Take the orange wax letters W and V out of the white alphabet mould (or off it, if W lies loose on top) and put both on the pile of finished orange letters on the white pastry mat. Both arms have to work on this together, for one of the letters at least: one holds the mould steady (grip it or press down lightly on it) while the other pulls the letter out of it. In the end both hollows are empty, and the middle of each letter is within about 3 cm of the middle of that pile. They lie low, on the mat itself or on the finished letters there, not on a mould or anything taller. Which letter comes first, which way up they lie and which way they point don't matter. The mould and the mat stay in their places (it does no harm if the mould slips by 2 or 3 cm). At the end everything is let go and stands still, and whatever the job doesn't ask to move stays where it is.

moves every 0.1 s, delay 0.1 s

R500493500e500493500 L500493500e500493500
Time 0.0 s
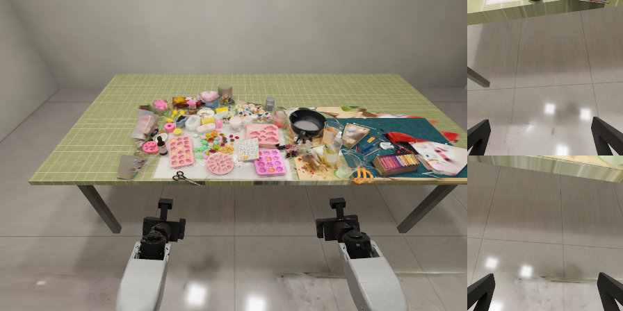C545 R587692360508564576599485502089e580656210 L439692359491564576599515499089e450656209 E500544

R500487500e501486500 L500485500e500486500
R500481499e501480500 L500480500e500480500
R501479500e501478500 L500477501e500478501
R500478500e501477500 L500477500e500477500
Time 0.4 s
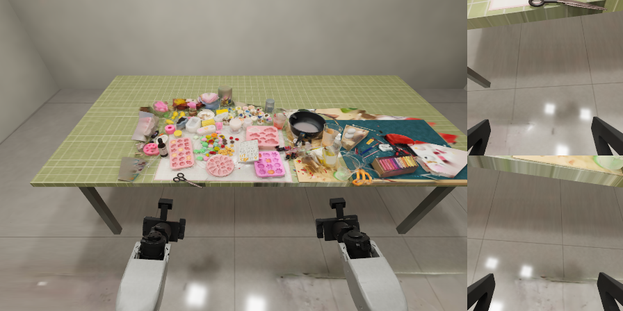C545 R591691363509564576599485501089e582655213 L442691363492564576599515498089e452655213 E500544

R500478500e501477500 L500477500e500477500
R501478499e501477499 L500477500e500477500
R501478499e501477499 L500477500e500478501
R500478500e501477500 L500477500e500478501
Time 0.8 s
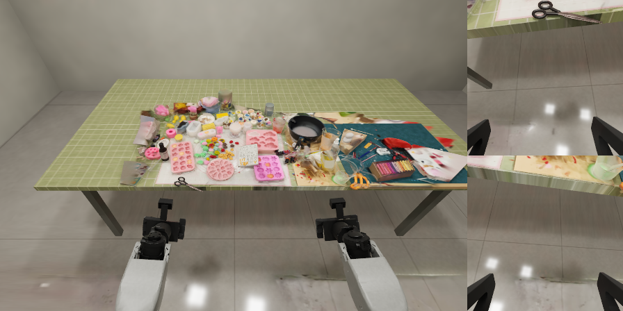C544 R590688362508564576599485502089e583652212 L442688361491564576599515499089e453652211 E500544

R500478500e501477500 L500477500e500477501
R500478500e501477500 L500477500e500477501
R500478500e501477500 L500477500e500477501
R501478500e501478500 L500477500e500478500
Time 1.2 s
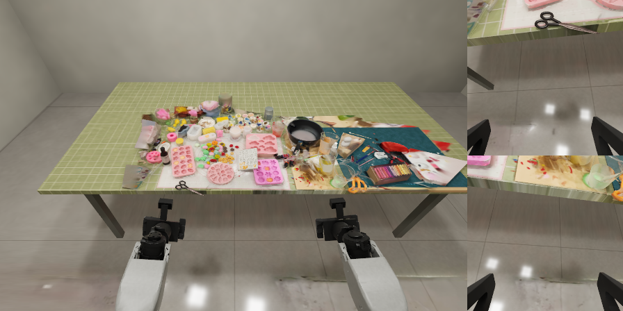C544 R587691362508564576599485503089e581655211 L439690359490564576599515500089e451655209 E500544

R501478499e501478500 L500477501e500478501
R500478499e500477499 L500477501e500477501
R500478500e500477500 L500477501e500477500
R500478500e500477500 L500476500e500477500
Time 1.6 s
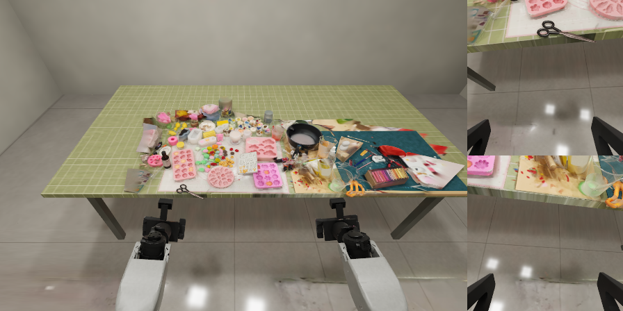C543 R591686364508564576599485502089e585650214 L443686362490564576599515500089e455650212 E500544

R500478500e501477500 L500477500e500477500
R500478500e501477500 L500477501e500477501
R501477500e501477500 L500477500e500478500
R501477500e500478500 L500477500e500478500
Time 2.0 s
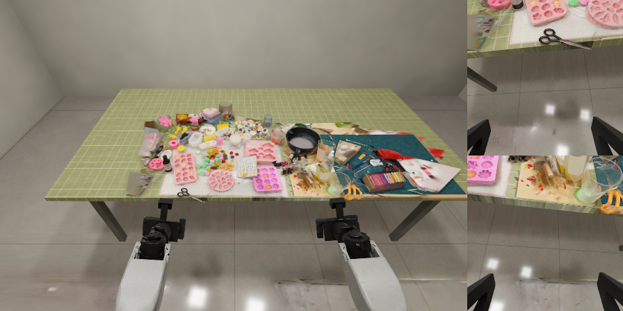C544 R589686361509564576599485501089e581650211 L441685361491564576599515498089e451650211 E500544

R500478500e500478500 L500477501e500478501
R500482499e500480500 L500480501e500480500
R500488499e501487500 L500487500e500487500
R500494500e501493500 L500492500e500493500
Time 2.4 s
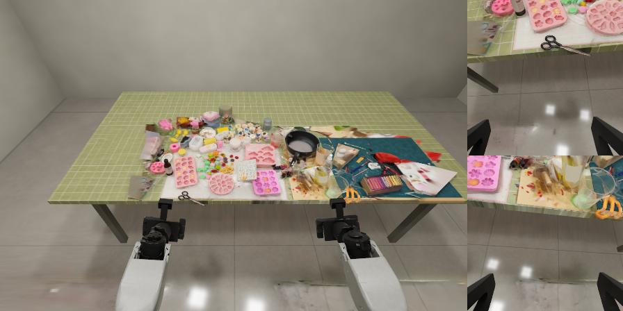C544 R586687364508564576599485501089e578652214 L438687363491564576599515499089e448652213 E500544

R500498500e501497500 L500496501e500498501
Re500499500 Le500499500
Re500499500 Le500499500
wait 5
B505498500
B509495501
B513493502
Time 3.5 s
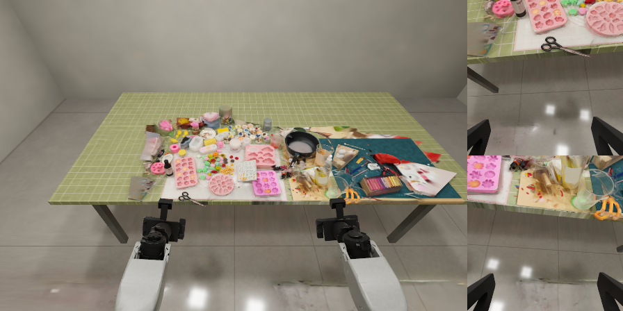C544 R586688364508564576599485501089e579652215 L438688364491564576599515499089e449652214 E500544

B517491503
B518491503
B518491504
B518491504
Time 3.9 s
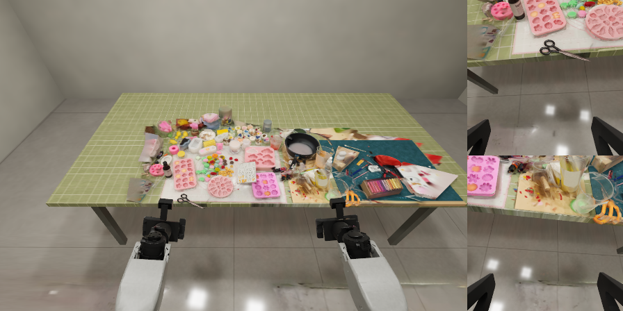C544 R588690362508564576599485502089e582654212 L440689360490564576599515500089e452654210 E500544

B518491504
B517491503
B517490503
B517490503
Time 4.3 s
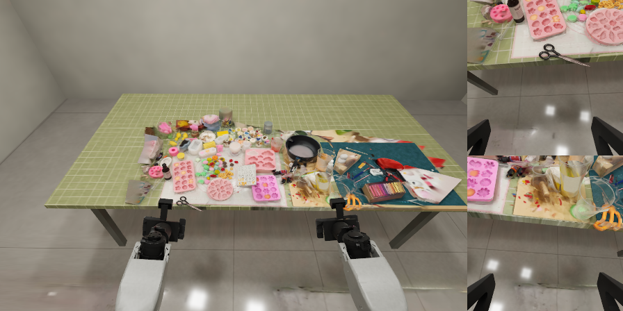C545 R589692360509564576599485501089e580656210 L440691360492564576599515498089e450656210 E500544

B518490504
B518491504
B518491504
B518491504
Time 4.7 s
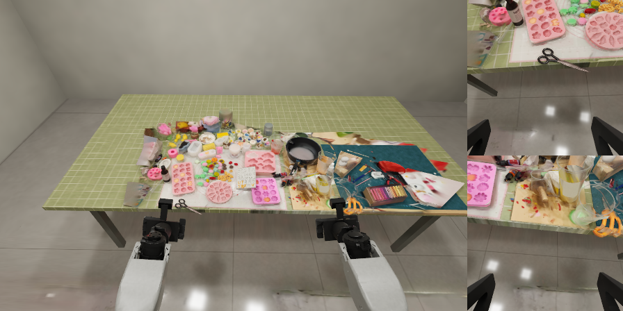C544 R588690361508564576599485502089e582654211 L440690359490564576599515500089e452654209 E500544

B518491503
B518491503
B518491503
B517490504
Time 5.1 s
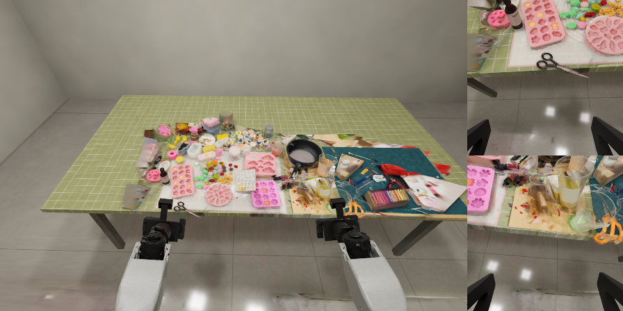C545 R589692361508564576599485502089e582656210 L441692359491564576599515499089e452656209 E500544

B517490504
B517490504
B518491503
B518491503
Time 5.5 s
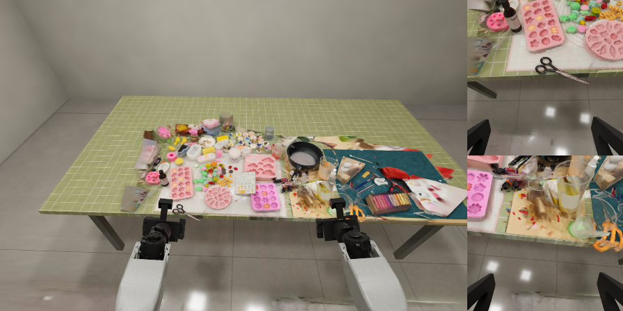C544 R591691366508564576599485502089e584655216 L443691364490564576599515500089e454655214 E500544

B518491503
B518491503
B518490504
B518490504
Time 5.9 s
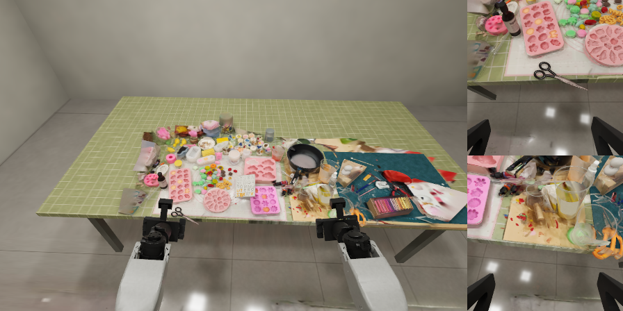C545 R587693360508564576599485502089e580657210 L439692359491564576599515499089e450657209 E500544

B517490504
R501498500 B517491503
B517491503
B518491503
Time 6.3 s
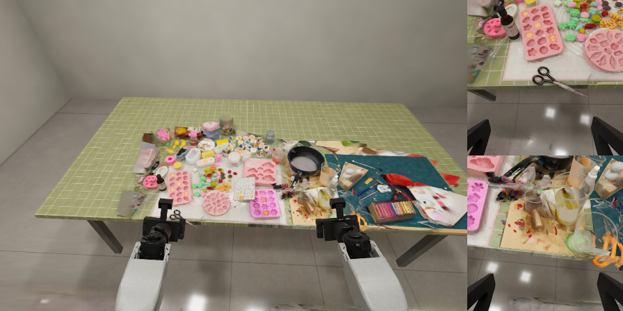C544 R588691358509564576599485501089e580655207 L440691357491564576599515499089e450655207 E500544

B518491504
B518491504
B518491504
B518490504
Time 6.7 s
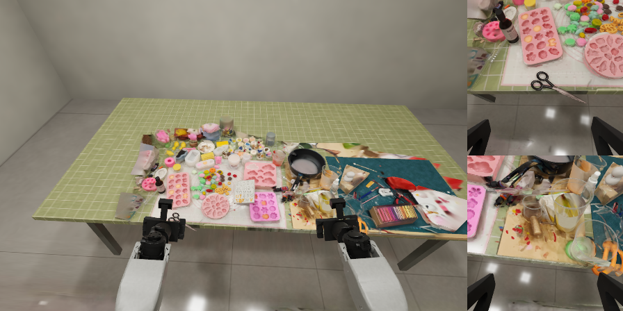C544 R586694362509564576599485501089e578658212 L438694362491564576599515499089e448658212 E500544

B517490503
B517490503
B517490503
B518491503
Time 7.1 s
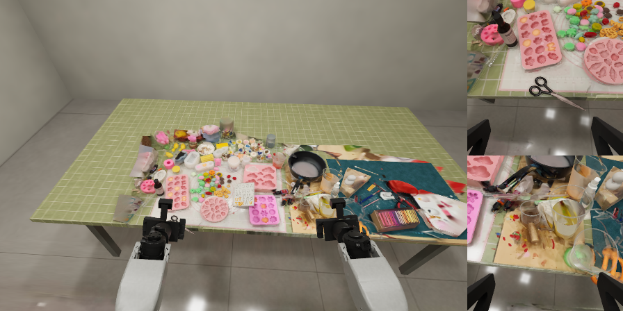C544 R589690364508564576599485502089e581654213 L440690362491564576599515499089e451654212 E500544

B518491504
B518491504
B518491504
B518491503
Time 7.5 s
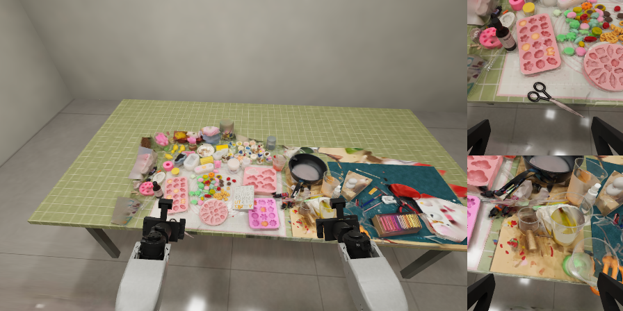C544 R588688362508564576599485502089e580652212 L439688361491564576599515499089e450652211 E500544

B517491503
B517490503
B517490504
B518490504
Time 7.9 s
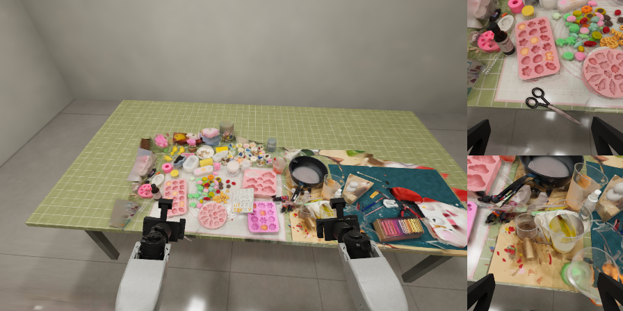C544 R591687365508564576599485502089e585651215 L443686363490564576599515500089e455651213 E500544

B518491504
B518491504
B518491503
B518491503
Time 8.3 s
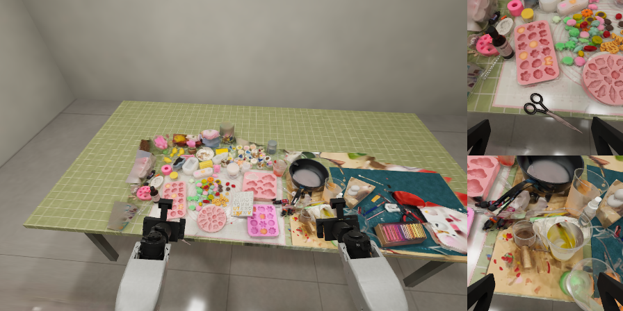C545 R589690361508564576599485502089e582654211 L440690359490564576599515499089e452654209 E500544

B518490503
B517490503
B517490504
B517491504
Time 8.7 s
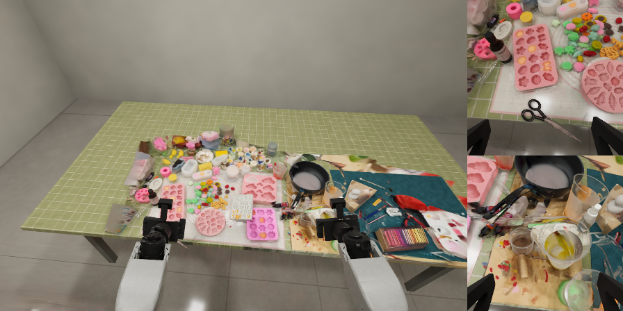C544 R588689360509564576599485501089e580653210 L440689359491564576599515499089e450653209 E500544

B518491504
B518491504
B518491503
B518490503
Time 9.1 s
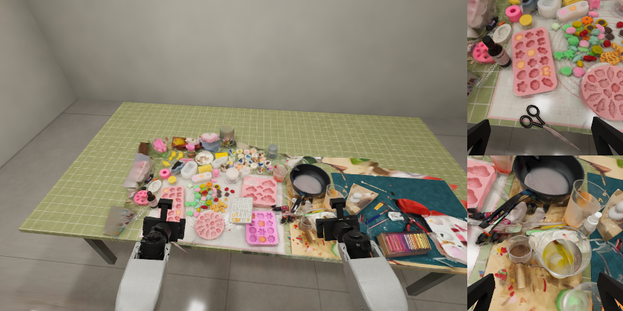C545 R591691360507564576599485503089e585655210 L443691357490564576599515500089e455655207 E500544

B517490503
B517490503
B517490504
B518491504
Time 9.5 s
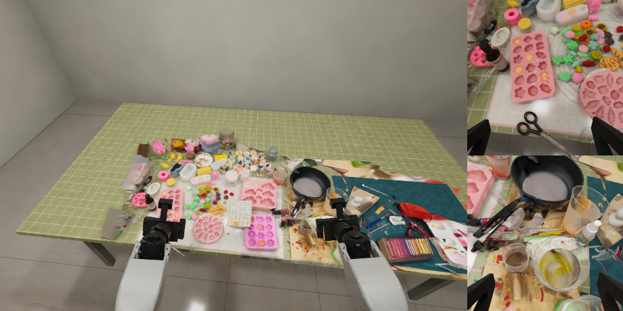C544 R588690360509564576599485501089e580654210 L440689360491564576599515499089e450654210 E500544

B518491503
B518491503
B518491504
B518491504
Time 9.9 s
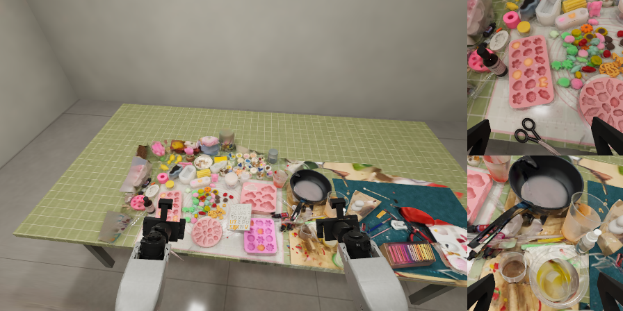C543 R588687365509564576599485501089e579651215 L439687365491564576599515498089e449651215 E500544

B517490504
B517490503
B517490503
B518491503
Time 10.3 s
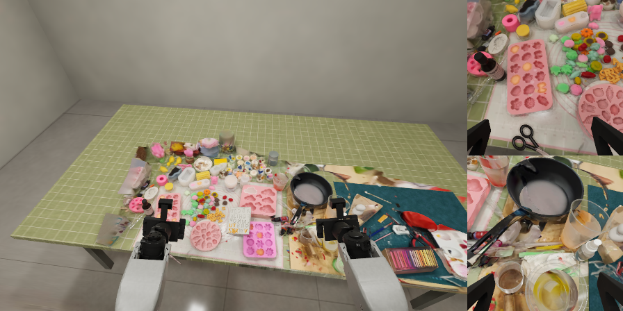C544 R590691361508564576599485502089e583655211 L442691359490564576599515500089e453656209 E500544

B518491504
B518491504
B518491504
B517490503
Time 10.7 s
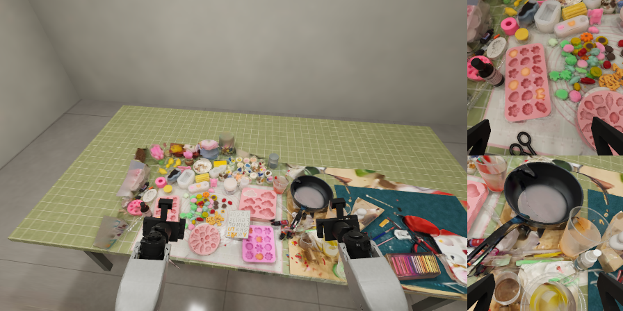C544 R587691363508564576599485502089e580655213 L439691361490564576599515499089e450655211 E500544

B517490503
B517490503
B518491504
B518491504
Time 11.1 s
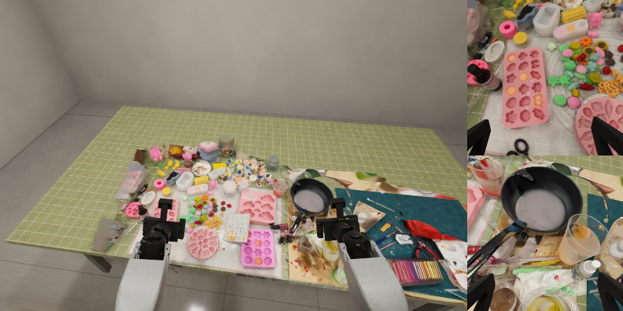C544 R588690361509564576599485501089e580654210 L440689360491564576599515499089e450654210 E500544

B518491503
B518491504
B517490503
B517490503
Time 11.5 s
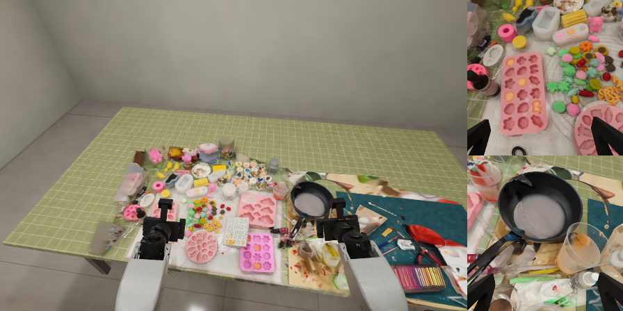C544 R589690362508564576599485502089e581654212 L441690361491564576599515499089e451655211 E500544

B517490504
B518491504
B518491504
B518491503
